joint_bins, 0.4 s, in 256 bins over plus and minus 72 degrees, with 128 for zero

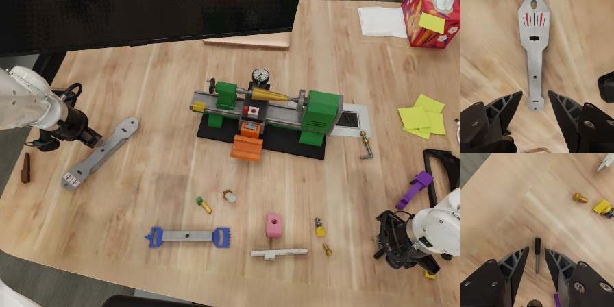R joints -15 -4 -17 -110 -19 -16 58, 278 -362 39, -3 5 -100, 72 69 1, 28. L joints 152 58 -82 -76 63 -8 29, 466 396 78, 23 -13 -96, 49 87 0, 48. Camera 81 -15 802, 47 6 -88, 13 -99 0

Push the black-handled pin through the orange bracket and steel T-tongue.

126 125 127 131 127 129 125 86 128 128 128 128 128 128 128 152
